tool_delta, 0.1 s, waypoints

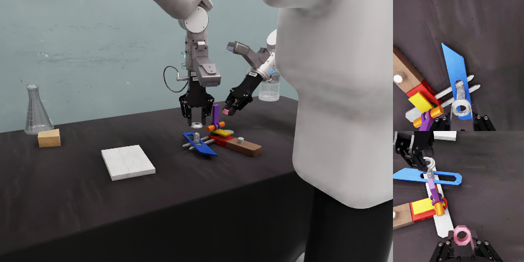R 101 293 1012, -62 71 -32, -46 0 89, 27. L 1 290 885, 0 100 1, -97 0 -23, 32. Camera 366, 0 34 94, 100 0 0

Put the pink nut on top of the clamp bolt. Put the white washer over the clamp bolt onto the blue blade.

R500500500500500500473 L500500510500500499468
